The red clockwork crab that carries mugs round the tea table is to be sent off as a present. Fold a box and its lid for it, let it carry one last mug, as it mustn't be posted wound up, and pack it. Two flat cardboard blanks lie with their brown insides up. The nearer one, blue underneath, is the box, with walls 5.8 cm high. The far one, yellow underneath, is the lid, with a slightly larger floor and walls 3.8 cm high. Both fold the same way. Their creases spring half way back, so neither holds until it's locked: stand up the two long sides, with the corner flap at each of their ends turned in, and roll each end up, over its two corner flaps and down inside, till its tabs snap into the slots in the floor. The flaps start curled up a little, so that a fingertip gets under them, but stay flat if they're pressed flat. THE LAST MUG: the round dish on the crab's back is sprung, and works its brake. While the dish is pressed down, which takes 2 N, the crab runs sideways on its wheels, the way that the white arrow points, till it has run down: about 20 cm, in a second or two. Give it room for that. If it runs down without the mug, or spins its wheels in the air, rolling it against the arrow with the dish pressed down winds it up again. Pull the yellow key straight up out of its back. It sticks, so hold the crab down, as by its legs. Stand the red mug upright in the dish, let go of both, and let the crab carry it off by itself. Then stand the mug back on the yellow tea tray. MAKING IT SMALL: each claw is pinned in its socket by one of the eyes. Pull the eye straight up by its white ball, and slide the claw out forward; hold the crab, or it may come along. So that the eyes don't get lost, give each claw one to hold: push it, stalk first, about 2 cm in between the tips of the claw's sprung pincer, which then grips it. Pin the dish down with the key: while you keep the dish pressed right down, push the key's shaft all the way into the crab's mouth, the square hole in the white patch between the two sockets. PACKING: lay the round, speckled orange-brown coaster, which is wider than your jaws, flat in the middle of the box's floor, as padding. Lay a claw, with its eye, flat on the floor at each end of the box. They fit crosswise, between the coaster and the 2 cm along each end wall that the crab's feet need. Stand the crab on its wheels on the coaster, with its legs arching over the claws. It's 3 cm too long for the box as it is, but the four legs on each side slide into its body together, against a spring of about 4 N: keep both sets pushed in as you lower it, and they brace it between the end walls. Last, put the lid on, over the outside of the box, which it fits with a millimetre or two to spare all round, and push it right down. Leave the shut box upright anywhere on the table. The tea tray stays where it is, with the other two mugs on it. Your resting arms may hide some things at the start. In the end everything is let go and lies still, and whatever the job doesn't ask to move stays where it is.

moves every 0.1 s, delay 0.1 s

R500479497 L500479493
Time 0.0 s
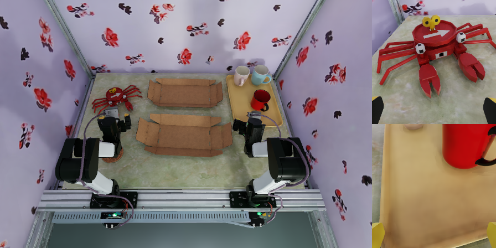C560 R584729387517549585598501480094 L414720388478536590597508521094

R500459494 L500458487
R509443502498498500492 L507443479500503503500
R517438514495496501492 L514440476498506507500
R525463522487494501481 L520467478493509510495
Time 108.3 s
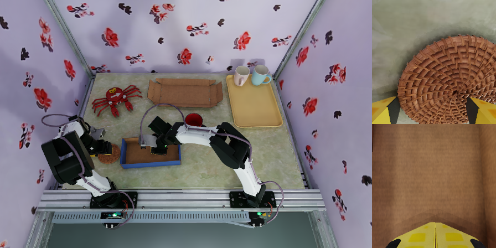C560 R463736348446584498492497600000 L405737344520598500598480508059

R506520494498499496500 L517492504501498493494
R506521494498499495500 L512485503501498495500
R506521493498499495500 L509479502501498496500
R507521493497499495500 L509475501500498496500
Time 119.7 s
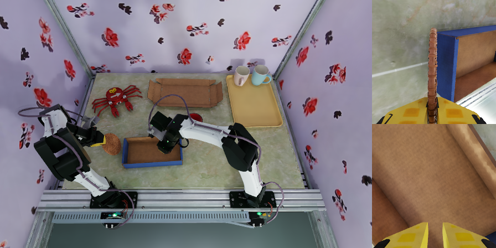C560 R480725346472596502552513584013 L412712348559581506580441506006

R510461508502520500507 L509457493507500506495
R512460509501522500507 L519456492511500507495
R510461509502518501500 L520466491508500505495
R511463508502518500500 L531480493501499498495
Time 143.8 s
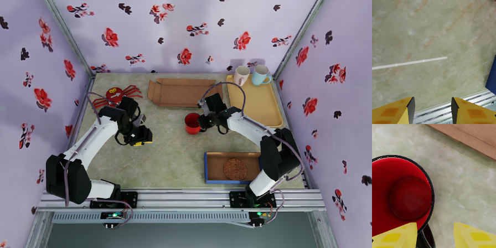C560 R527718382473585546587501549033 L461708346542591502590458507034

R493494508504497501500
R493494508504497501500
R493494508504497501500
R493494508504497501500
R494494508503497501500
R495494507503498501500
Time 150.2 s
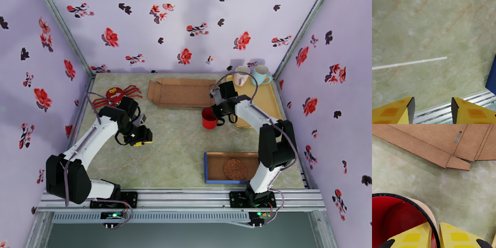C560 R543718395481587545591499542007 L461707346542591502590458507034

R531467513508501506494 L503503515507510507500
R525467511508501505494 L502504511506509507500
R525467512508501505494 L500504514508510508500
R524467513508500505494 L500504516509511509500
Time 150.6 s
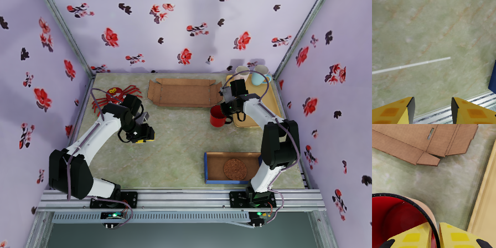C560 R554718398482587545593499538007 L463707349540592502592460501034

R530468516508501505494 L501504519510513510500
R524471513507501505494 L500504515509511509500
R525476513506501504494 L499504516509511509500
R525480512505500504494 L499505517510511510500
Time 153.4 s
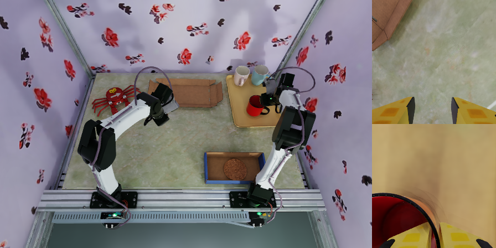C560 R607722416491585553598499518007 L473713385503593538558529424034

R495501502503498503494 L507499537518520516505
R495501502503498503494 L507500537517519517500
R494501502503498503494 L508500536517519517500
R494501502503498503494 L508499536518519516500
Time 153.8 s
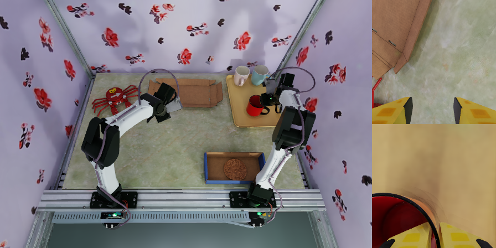C560 R607722416491584553598499518007 L475714393500588548538544419039

R495501501502499503494 L509497537519519516500
R495500500501499503494 L509500537519519516500
R496500500501499503494 L508507537518519516500
R495500500501499503494 L505519532514515514500
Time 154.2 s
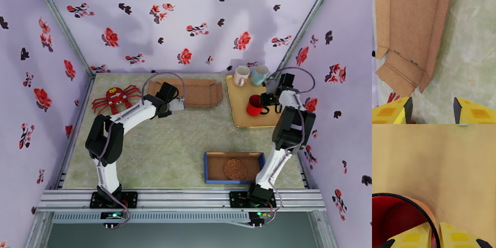C560 R607722417491584554598499518007 L479714403502579561514561422039

R495501500501499503494 L501526526511510512500
R495500500501499503494 L497529520508506510500
R495500500501499503494 L495522514506503507500
R495500500501499503494 L493518512506501505500
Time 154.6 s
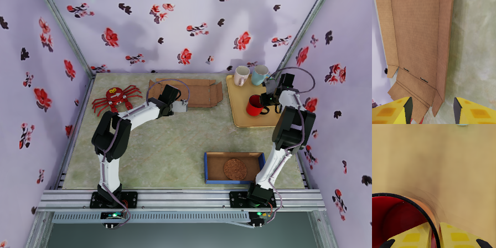C560 R607722417491584554598499518007 L482720408504576565501565424039

R495500500501499503494 L491517511505499504500
R496500499501499503494 L490519510504498504500
R496500500 L489522508502497504500
R496500499 L489521506502497504500
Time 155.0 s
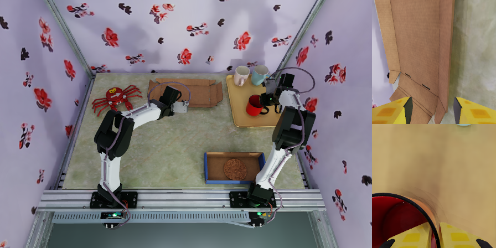C560 R607722417490583554598500519007 L483723411505574567499567426039

R497500499 L488519505502497504500
R497500499 L488519506502497503500
R497500499 L488519505502497503500
R497500499 L488517504502497504500
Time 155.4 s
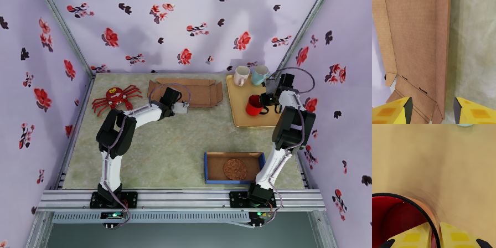C560 R606722417489583554598500519007 L483725412505574568499568426039

R498500499 L488515503502497504500
R498500499 L488512502502497504500
R497500499 L488511502502497503500
R497500499 L488512501501497504500
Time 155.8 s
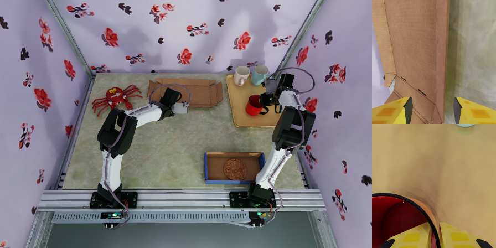C560 R606722417489583554598500519007 L483726412505573568499568427039

R498500499 L488512501501497504500
R498500499 L488511501501497504500
R498500499 L488511501501497504500
R498500499 L488511501501497504500
R498500499 L488511501501497504500
R498500499 L488512501501497504500
R498500499 L489511501501498504500
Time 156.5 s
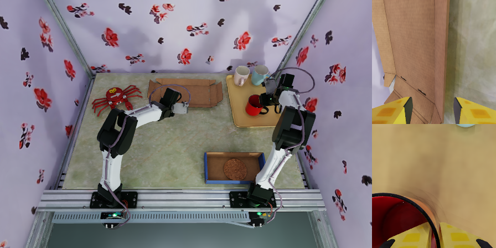C560 R606722417489583555598500519007 L482727412504573568499568427039

R498500499 L491507502501498503500
R499500499 L495503502
L496501502
L496502502
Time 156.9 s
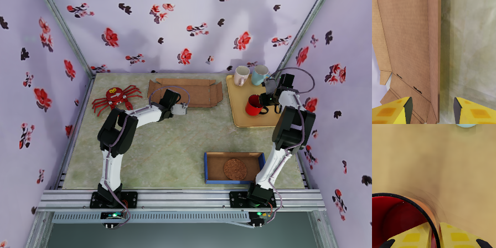C560 R606722417489583555598501519007 L481729412502573568498568427039

R499500499 L496502501
R498500499 L496502501
R498500499 L496502501
L496502501
L496502501
L496502501
L496502501
L496502501
L496503501
L497503500
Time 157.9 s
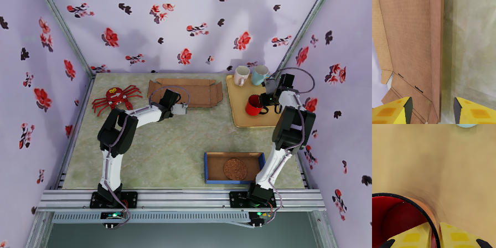C560 R606722417488583555598501520007 L481729412502573569498569427039

L497503500
L498502500
L498502500
L498502500
L498502500
L498502500
L498502500
R501499499 L499504506
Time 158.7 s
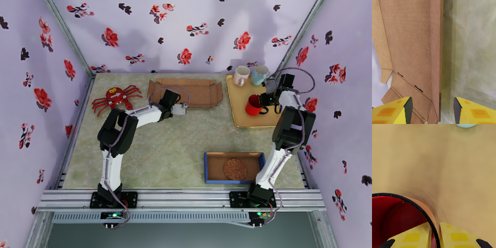C560 R606722417488583555598501519007 L480729412501573569498569427039

R502497500 L499505512
R502498500500500500526 L500507516
R501497500500500500526 L502502520
R503486492500500499519 L506495521504500497492
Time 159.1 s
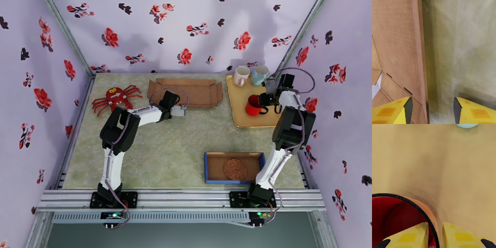C560 R605722417487582555598503519031 L478735414499575567497566425039

R507475487 L508494519504501497492
R508468484 L507495516503501497495
R508461487501500497500 L508492513502501497500
R509462490501500496500 L507493510501501498500
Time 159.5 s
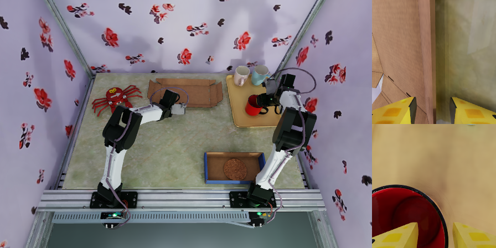C560 R605720414485583554598505519031 L478736417499573568498568427031

R508467494501500496500 L507493507
R509468497502500496500 L507493506
R509467499503500495500 L506493505
R510466500503499495500 L506493505
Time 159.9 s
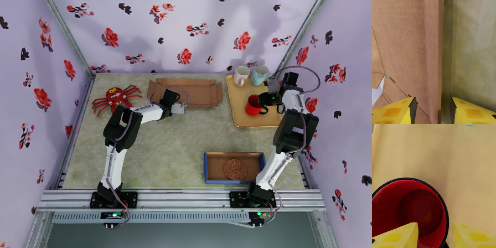C560 R604716412484584552598507519032 L478736418499573568499568427031

R510465501504499495500 L506493504
R510466500504500495500 L506493505
R510468499503500495500 L506493505
R509471499503500494500 L506493504
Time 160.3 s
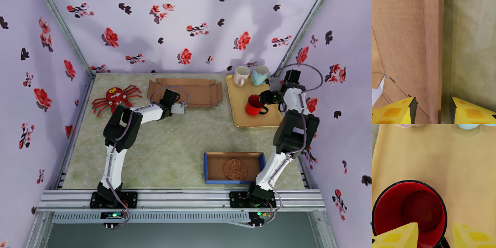C560 R605712412484584552598507519032 L478736418499573568499568427031

R510472501504499494500 L506493505501502498491
R509475500504499494500 L506493505501502498491
R510477501504500494500 L506493505501502498483
R510476501504500494500 L506493504501501498485
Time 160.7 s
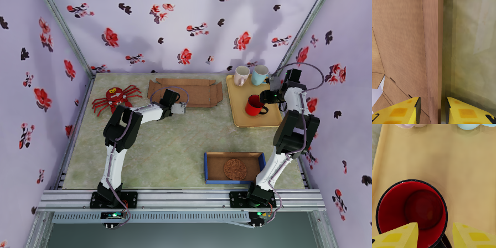C560 R604711412484584552598507519032 L478736418499573568498568427020

R510476501504500494500 L506493504501501498488
R510476501504499494500 L506493504501501497492
R510476501504499494500 L506493504500501498495
R510476502504500494500 L505498500
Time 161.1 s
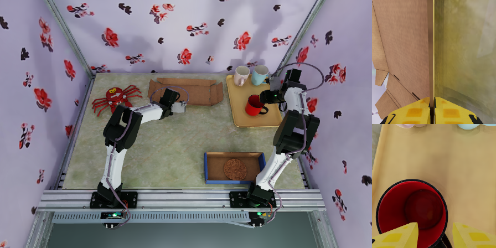C560 R604711411484584552598507519032 L479734419499571570499570429003

R510476502504500494500 L505498500
R510476502504500494500 L505498500
R510476502504499494500 L505498500
R510476502505499494500 L505498500
R510476503505500494500 L504498499
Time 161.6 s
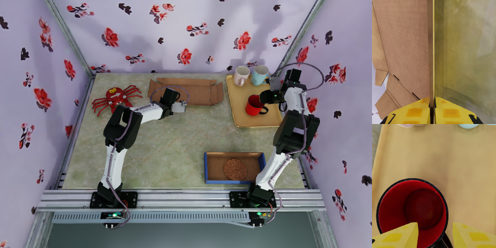C560 R604711411484584552598508519032 L479734420499572570498570428003

R510476502505500494500 L503499498
R510476502505500494500 L503500498
R510476502505499494500 L503500498
R510477502504499494500 L503500498
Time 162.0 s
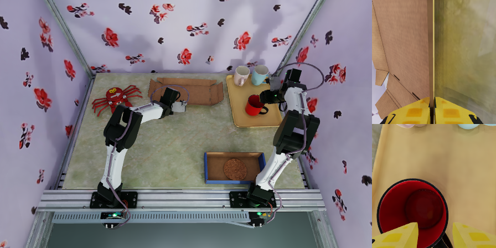C560 R604711411484584552598508519032 L479734420499572569498569428003

R510477502504499494500 L503500498
R510477502504500494500 L503500498
R510477503504500494500 L503500499
R510477503504500494500 L503499499
R510477503504499494500 L503499499
R510478502504499494500 L502500499
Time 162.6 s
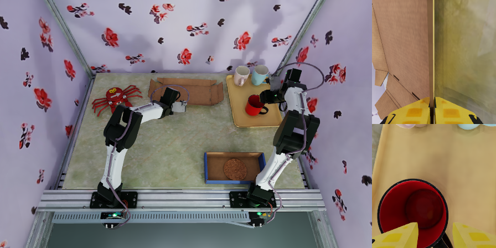C560 R604711411484584552598508519032 L479734420499572569498569428003

R510478502504500494500 L502500499
R510479502504500494500 L502500499
R510479502504500494500 L502499499
R510479502504499494500 L502500499
R510479502504499494500 L502500499
R510479502504500494500 L502500499
R510479502504500494500 L502500499
R510479502504500494500 L502500499
R510479502504499494500 L502499499
R510479502504499494500
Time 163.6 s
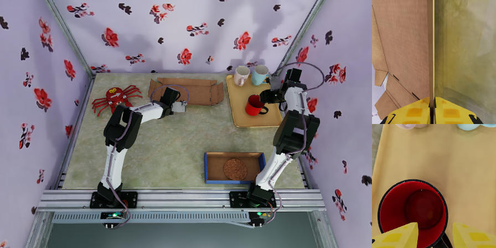C560 R604710411484584552598507519032 L479734420499573569498569427003

R510480502504500494500
R509482501503500495500
R508483501503500495500
R508484501503500495500
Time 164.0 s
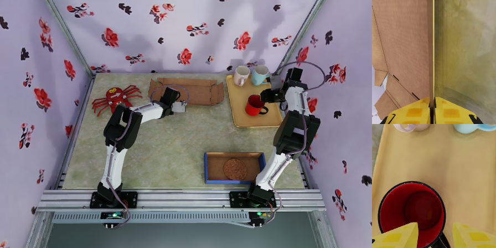C560 R605709412484583553598507519032 L479734420500573569498569427003

R508484501503500495500
R508484501503500495500
R508484501503500495500
R508484501503500495500
R508485501502500495500
R506490500501500496500
R504498499500500497500
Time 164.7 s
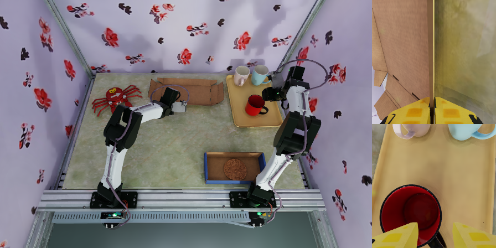C560 R606705412486582556598504519032 L479734420500573569499569427003

R503504498
R503505498
R503505498
R503505498
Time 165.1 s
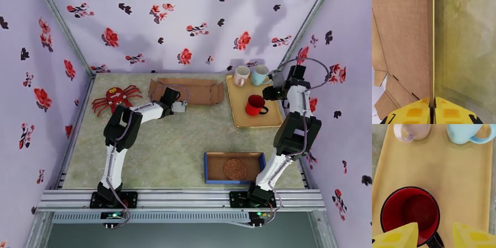C560 R606704413486582556598503520032 L479734420500573569499569427003

R503505498
R502505498
R502504498
R501504498
R500504498
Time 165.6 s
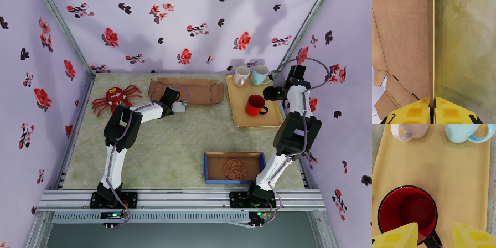C560 R607704412488582556598502520032 L479734420500573569499569427003

R500504498
R499504498
R499504499
R499504499 L500495498493501500498
R499504499 L499491497485501500498
R499504499 L502490482483500500498
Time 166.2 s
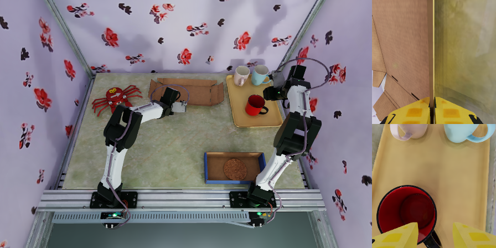C560 R607704412488582556598501520032 L480734419500575566498566425003

R499504499 L501495468483499500498
R499504499 L497508459483499501498
R499504499 L497506452484499502498
R499504499 L502500447485499501498
